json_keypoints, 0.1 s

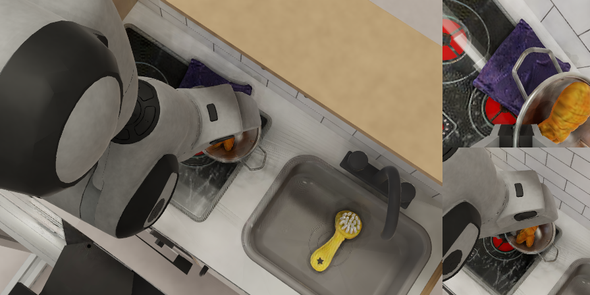R 362 6 117, 23 -10 -97, 72 -66 24, 5. Camera 198 -151 1107, 17 12 -98, 57 -82 0
{"arm": {"points": [334.4, 18.8, 233.2, 352.7, 14.5, 114.0, 370.9, -2.1, 120.1]}}

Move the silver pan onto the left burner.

{"arm": {"points": [329.1, 50.9, 233.3, 348.8, 44.6, 114.7, 363.1, 31.5, 119.5]}}
